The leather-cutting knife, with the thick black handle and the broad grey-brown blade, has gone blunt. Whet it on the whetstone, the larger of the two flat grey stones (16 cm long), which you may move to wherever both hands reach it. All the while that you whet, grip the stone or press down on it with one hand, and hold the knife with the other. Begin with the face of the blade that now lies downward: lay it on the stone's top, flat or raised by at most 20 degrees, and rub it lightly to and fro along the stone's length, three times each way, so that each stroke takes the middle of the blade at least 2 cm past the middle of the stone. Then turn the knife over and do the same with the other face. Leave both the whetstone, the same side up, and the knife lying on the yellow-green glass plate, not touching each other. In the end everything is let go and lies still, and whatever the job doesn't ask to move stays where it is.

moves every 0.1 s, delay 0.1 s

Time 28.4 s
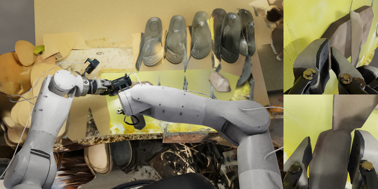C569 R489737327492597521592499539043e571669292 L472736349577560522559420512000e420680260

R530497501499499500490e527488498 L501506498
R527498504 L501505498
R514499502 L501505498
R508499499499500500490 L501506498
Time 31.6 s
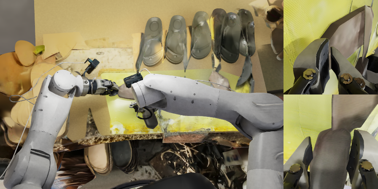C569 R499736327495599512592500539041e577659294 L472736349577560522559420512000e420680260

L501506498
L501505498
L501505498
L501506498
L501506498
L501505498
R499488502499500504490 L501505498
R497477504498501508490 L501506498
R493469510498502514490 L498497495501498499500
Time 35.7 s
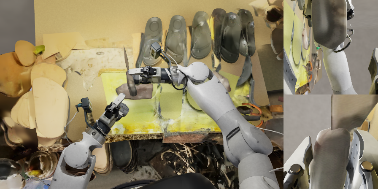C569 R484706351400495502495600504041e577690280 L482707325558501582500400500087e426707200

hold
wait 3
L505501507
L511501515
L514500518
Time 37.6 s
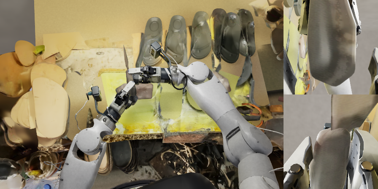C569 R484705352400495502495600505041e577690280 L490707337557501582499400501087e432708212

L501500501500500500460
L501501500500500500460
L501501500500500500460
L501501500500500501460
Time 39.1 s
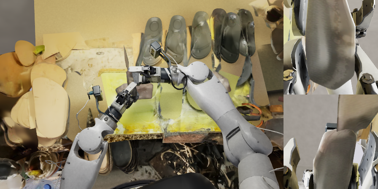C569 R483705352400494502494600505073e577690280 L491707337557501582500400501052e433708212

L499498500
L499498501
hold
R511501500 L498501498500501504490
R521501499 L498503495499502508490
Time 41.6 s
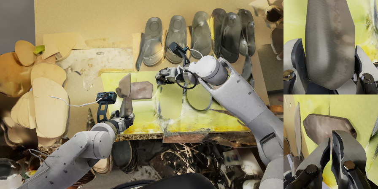C569 R509726358430567526568573498000e599680276 L483726314534575557593463492052e402692230

R490511498 L498507496500502507490e504502502
R491512499 L496507498500501506490e506505498
R490514497 L500506496499501504490
R493512498 L498505498500501504490
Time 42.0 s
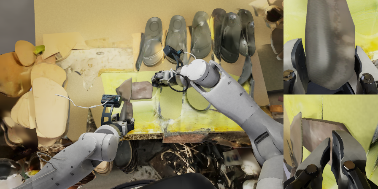C569 R505731357433569526571570498000e596682277 L483729312528578555596474489052e403692232

R496507499 L499503499
R498507499 L499504500e506507493
R499507499 L498506501e508510490
R499507499 L499506499
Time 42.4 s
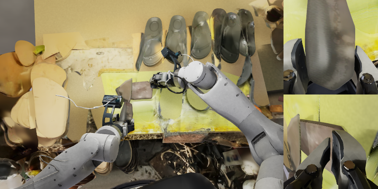C569 R504734357432569526571570498000e595683277 L482730312526579555596477487052e404693232

R500505499 L498504500
R499505499 L499503501
R500505499e497506498 L499505501498500500490e508507495
R499504499 L499506501497500501490e510507496
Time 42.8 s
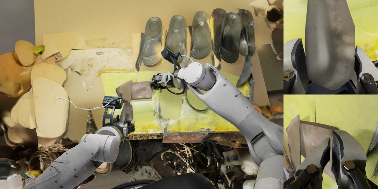C569 R504735357433569526571570498000e594683277 L482731311527579555596476488052e405694230

R499503499 L499506500494500501490
R500503499 L498505500492501501490
R500503498 L498501502496501501490
R500503498 L498500503
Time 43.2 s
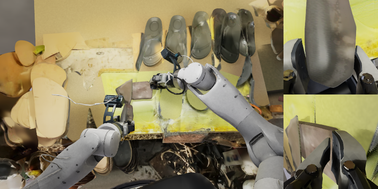C569 R504736357432569526571571498000e594684277 L482733311527584547596476488052e408695231

R500503498 Le503503497
R500503499 Le503503497
R500503499
R500503499
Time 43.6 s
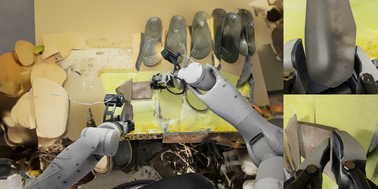C569 R504736357432569526571571498000e594685277 L482733311527584547596476488052e408696232

R500503498
R500503498
R500503499
R500503499 L500500500498500500490
R500502499 L500500499496500500490
R500502498 L500499500496501500490
R500502498 L500500500497501501490
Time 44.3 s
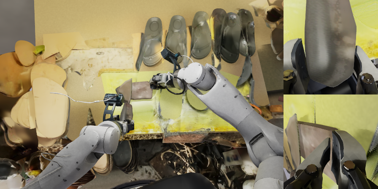C569 R503736357432569526571571498000e594685277 L482733311526585545596476488052e409695233

R500503499
R500503499
R500502499 L502500499
R500502499 L502500499
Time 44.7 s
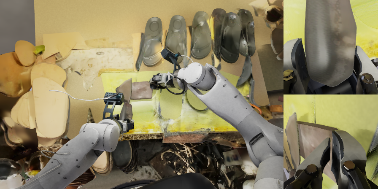C569 R503736357432569526571571498000e594685277 L482733312526586543597477488052e409695234

R500502499
R500502499
R500502499
R500502499
R500502499 L505500500499500500490
R500502499 L509500500498500500490
R500502499 L521499501
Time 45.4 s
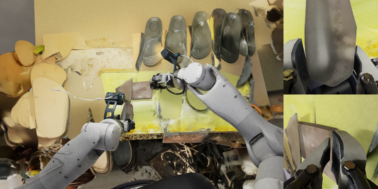C569 R503736357432569526571571498000e594685277 L483733311526587542597477489051e410695235

R500502499 L530499502498501500490
R500502499 L536498501
R500502499 L535498503499501500490
R500502499 L525499501498501500490
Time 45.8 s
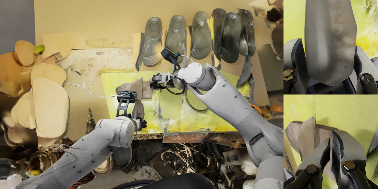C569 R503736357432569526571571498000e594685277 L495733312526588540596476489051e417695241

R500502499 L514499501
R500502499 L500500501499500501490
R500502498 L493499500499501500490
R500502498 L480500499498501500490
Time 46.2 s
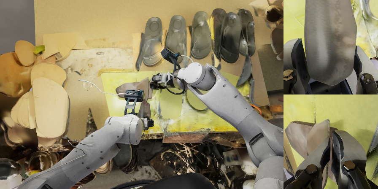C569 R503736357432569526571571498000e594685277 L499733312526589537596476488051e421695244

R500502499 L468501499
R500502499 L462501500499499501490
R500502498 L462501499498500500490
R500502498 L473500500
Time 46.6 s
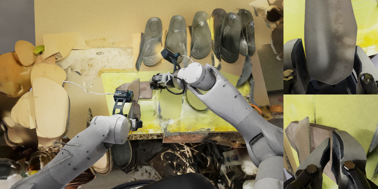C569 R503736357432569526571571498000e594685277 L488733311526590534596476488051e414694241

R500502499 L482500501499499501490
R500503499 L498499500498500500490
R500502498 L506499501
R500502498 L520498502499500500490e510495517
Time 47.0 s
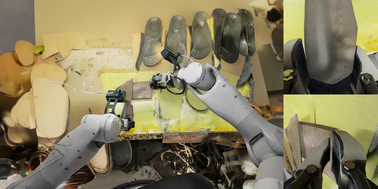C569 R503736357432569526571571498000e594685277 L483733311526591532596476489051e411693240

R500502499 L530498502498501501490e517494522
R500502499 L535498503
R500502498 L535498503499501500490
R500502498 L525499501
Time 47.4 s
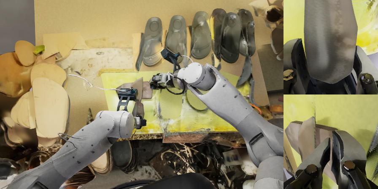C569 R503736357432569526571571498000e594685277 L495733312526592530596476488051e417692247

R500502499 L514499501498500500490
R500502499 L500500501e498493507
R500502498 L493499500499501500490e491493505
R500502498 L478500499499501501490
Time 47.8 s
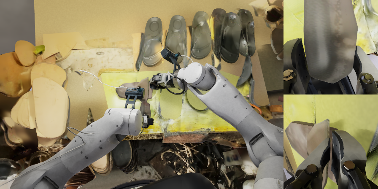C569 R503736357432569527571571498000e594685277 L499733312526593527596476489051e420691250

R500502498 L468501499
R500502499 L463501500498500501490
R500502499 L463501499
R500502498 L473500500499500500490
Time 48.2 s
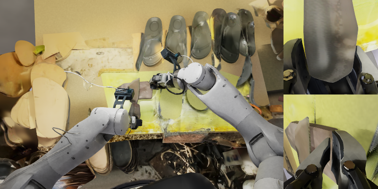C569 R503736357432569527571571498000e594685277 L487733311526594524596477488051e413689247

R500502498 L483500500e484490500
R500502498 L498499501498500500490e493489508
R500502498 L504499502
R500502499 L520498502498500500490
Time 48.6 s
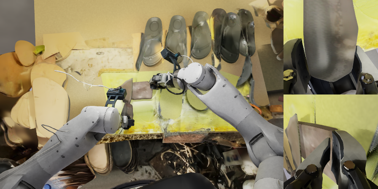C569 R503736357432569527571571498000e594685277 L483733311526594522596476488051e408686247

R500502499 L530499502
R500502498 L536498502499501500490e524494521
R500502498 L535499502498501501490e524492522
R500502499 L523499503
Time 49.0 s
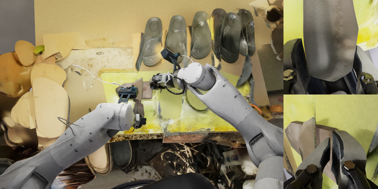C569 R503736357432569527571571498000e594685277 L495733312526595520596476489051e415685253

R500502499 L513499501499501501490
R500502498 L499500500498500500490
R500502498 L493499500
R500502498 L480500499498501500490e482492499
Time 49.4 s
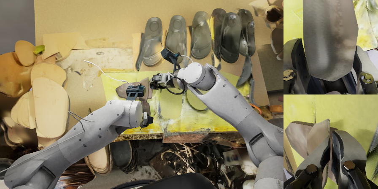C569 R503736357432569527571571498000e594685277 L499733312525595517597477488051e419683257

R500502499 L473501499e476490498
R500502499 L475501502
R500502498 L482500500
R500502498 L485500499499500500490
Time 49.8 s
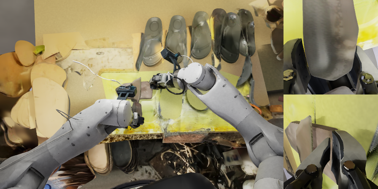C569 R503736357432569527571571498000e594685277 L490733311525596515597477488051e412681256

R500502499 L485500501
R500502499 L487500501e488491500
R500502498 L489500500e488490501
R500502498 L490500501
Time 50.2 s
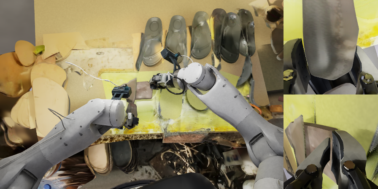C569 R503736357432569527571571498000e594685277 L485733311526596514596476489051e408679254

R500502498 L493499500
R500502499 L494499500498501500490
R500502499 L493500500497501500490
R500502498 L492500501497500501490
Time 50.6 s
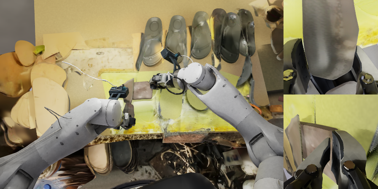C569 R503736357432569527571571498000e594685277 L483733310525596512596476488051e406677254

R500502498 L494500501e495489505
R500502499 L496500502e496490504
R500502499 L496501502
R500502498 L498500501
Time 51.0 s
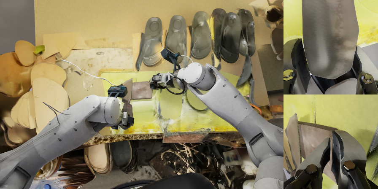C569 R503736357432569527571571498000e594685277 L482733310525596510597477488051e405675256

R500502498
R500502499
R500502499
R500502498
R500502498
R500502499 L501492496
R500502499 L501485492
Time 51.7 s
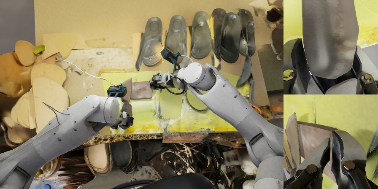C569 R503736357432569527571571498000e594684277 L481733310524596510597477489051e405674256

R505494499 L503485494501508500490
R511486500 L503488498503515501490
R517477502 L503495501504517502490e499482511
R518469504502500500500 L502501503504517503490e500482511
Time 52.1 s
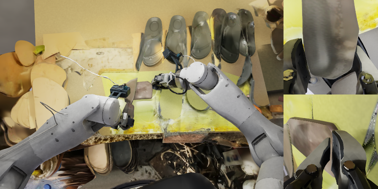C569 R506734356433570525572570497000e596683276 L482728309525596509594478475051e404671257

R521469503504498498540 L500503505504517503490
R522471501505497498540 L502503505503517503490
R524473501505496497540 L503503504503517503490
R525474500505496497540 L503503504503517502490
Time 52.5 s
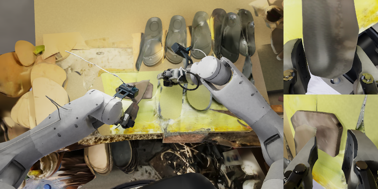C569 R515724356434571526574567502035e602678275 L483729310524597508585483451051e404666261

R526474500506496497540 L503503504503517502490e504485509
R526475499506495496533 L503503504504517503490e505484510
R525475499506495496517 L502503505504517503490
R525475500506496496506e512492492 L503503504503517502490
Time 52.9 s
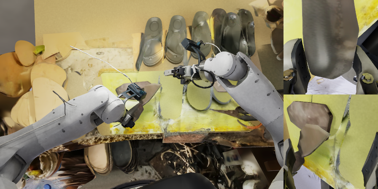C569 R526716355437573526577563511084e609673272 L484730312523597507571489430051e406662264

R526475499505496496500e511493492 L503503504504517502490
R525475499505495497500 L503503504504517503490
R525476499506496497500 L503504503503516503490e507489508
R523477500505497497500 L503505504503515502490e507490507
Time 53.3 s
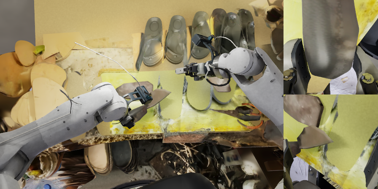C569 R536708354439575527580557520087e613669269 L485731314521598506551494414051e408660266

R515482500504497498500 L501504503502510502490
R512485501504497499500 L501507502501508501490
R512486500503498498500 L502509501502508501490
R511487501503499498500 L501510501502507501490
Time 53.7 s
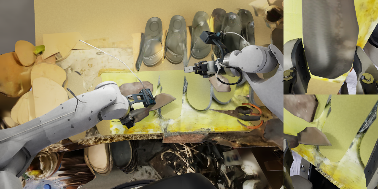C569 R543703354441576527580553526087e616666267 L485733315520598506537498407051e410658268

R508487501503498499500 L502508499501506501490
R507490500 L502507500500505501490
R506491501 L502505500500504500490
R503493501 L501505500501503500490
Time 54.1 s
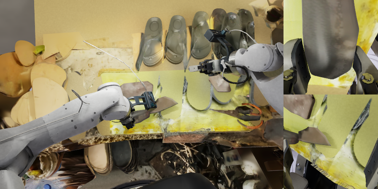C569 R546701353442577528581551529087e618665266 L486736316520598506530500405051e411658269

R500494501 L501507499501504501490
R500495501 L501507499500504501490
R500495501 L502506499500503500490
R500496501 L501505500500502500490
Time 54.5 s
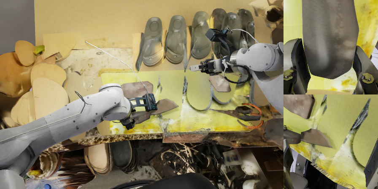C569 R547700354442576528581551529087e618665266 L486738316519598506525501403051e412659269

R499498500 L501503499
hold
hold
hold
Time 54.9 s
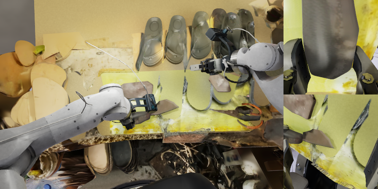C569 R547699354442576528581551529087e618665266 L486739316519598506524501403051e413659269

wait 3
L500500500500501500537
L500500500500501500537
L500500500501500500532
L500500500501500500513
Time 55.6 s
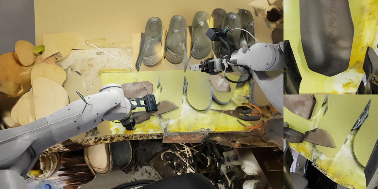C569 R547699354441576528581551529087e618665266 L486739316519598506523501403080e413659269

hold
hold
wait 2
L500489500
L500479500
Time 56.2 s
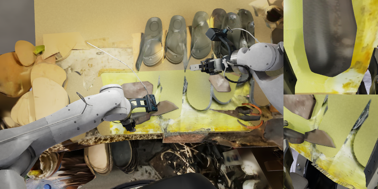C569 R547699354441576528581551529087e618665266 L486738315519598506523501403087e412658269

L496463502501498499500
L491454502501496498500
L480455504503492495500
L471461503504488492500
